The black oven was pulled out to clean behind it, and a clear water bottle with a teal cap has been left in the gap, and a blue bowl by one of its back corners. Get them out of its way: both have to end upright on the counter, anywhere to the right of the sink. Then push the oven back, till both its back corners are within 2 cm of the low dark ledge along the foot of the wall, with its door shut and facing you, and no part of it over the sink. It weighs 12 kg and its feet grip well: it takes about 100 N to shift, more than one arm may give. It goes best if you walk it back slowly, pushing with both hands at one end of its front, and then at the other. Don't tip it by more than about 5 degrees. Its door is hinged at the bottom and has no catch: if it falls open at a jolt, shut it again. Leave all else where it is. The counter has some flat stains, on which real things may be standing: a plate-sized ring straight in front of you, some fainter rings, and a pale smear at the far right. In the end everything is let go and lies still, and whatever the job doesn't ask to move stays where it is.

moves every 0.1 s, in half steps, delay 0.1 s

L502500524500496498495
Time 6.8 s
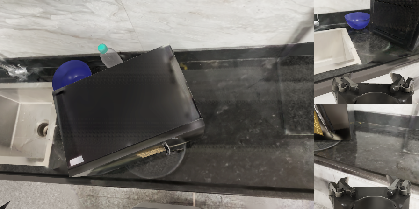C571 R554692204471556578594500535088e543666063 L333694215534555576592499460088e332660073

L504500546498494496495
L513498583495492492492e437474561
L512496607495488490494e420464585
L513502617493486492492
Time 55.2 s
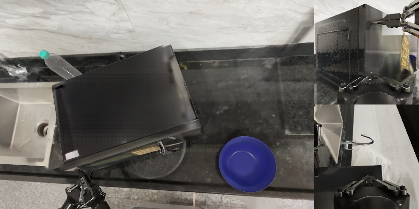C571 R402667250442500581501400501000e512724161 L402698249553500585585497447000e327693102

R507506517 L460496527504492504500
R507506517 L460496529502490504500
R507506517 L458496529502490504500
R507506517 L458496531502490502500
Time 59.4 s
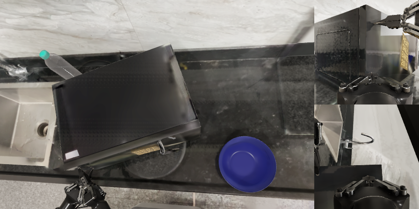C571 R403668250442500582501400500000e512724161 L402697249555500584584498445000e326693102

R501504532 L475500518502494502500
R501506536500506498500e487496517 L472500520502492500500
R500506530e489498513 L468498523502492500500
R498510550500508496500e482494524 L466498523502492502500
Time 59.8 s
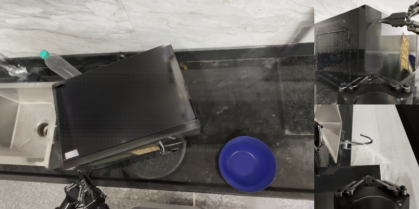C571 R403667251443499582501400500000e512724160 L401697249555500584584498445000e326693102

R500508530 L464498525502490502500
R501512542500506496500 L500500500500500500500
R502508528 L500500500500500500500
R503512536 L506502498
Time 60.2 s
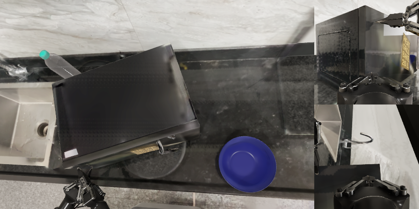C571 R403667252444500583501400500000e511724161 L400697250554500584584498446000e327693102

R502508524 L506500498
R503512534e495496514 L508500497
R502506522
R500510526500506496500e493496513
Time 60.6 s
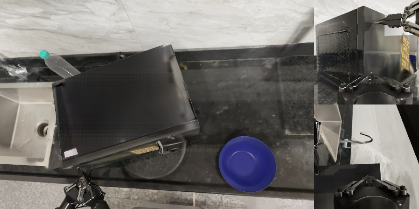C571 R403667252444500583501400500000e510724161 L401697250553500585585498447000e327694102

R499504508
R500500500500500500500
R500500500500500500500
R506500504
